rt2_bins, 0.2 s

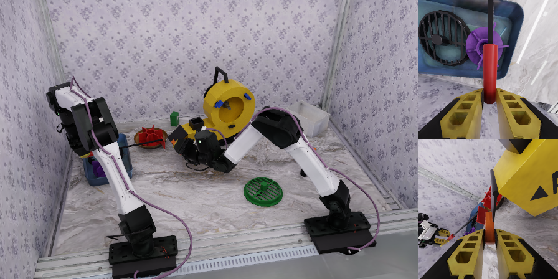R 404 162 87, 79 57 -23, 17 -56 -81, 14. L 371 493 123, 0 -13 -99, -95 -30 3, 18. Camera -735 226 941, 80 -13 -58, -16 -99 0

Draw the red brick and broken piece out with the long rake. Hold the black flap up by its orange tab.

0 127 130 134 153 136 129 255 128 127 128 128 128 128 255
